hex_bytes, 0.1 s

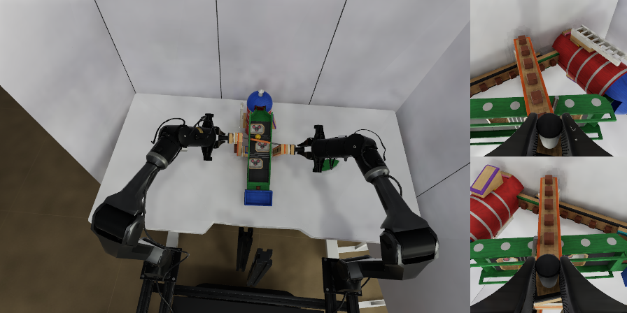R 224 787 473, -49 76 42, -4 46 -89, 18. L -43 776 510, 51 73 45, 4 -55 84, 17. Camera 993, 1 87 49, 100 -1 0

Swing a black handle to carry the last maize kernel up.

8057FB7FF800800800FFF800800800800800800FFF
